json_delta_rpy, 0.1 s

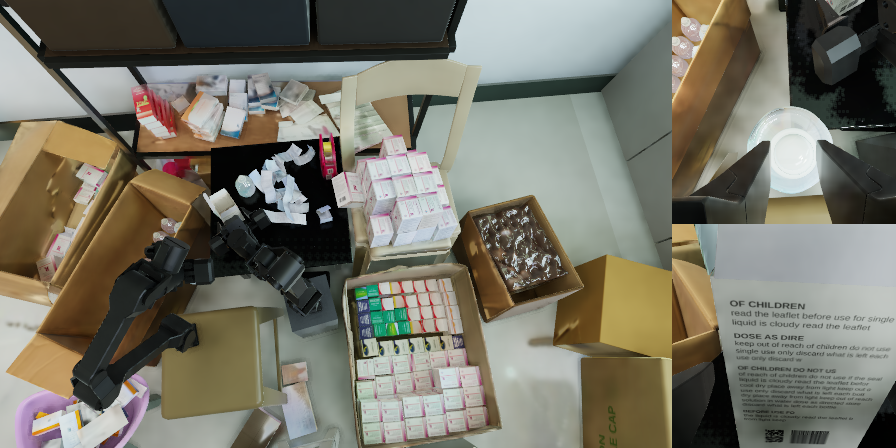R 309 -21 453, 88 30 -36, 32 -95 2, 80. L 144 97 617, 40 -7 -91, -20 -98 -1, 19. Camera -170 -222 1656, 30 -8 -95, -27 -96 0

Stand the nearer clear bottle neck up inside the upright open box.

{"right": {"position": {"x": -4.8, "y": -1.6, "z": 1.6}, "rotation": {"roll": 0.0, "pitch": 0.7, "yaw": 0.0}}, "left": {"grip": 0.15}}
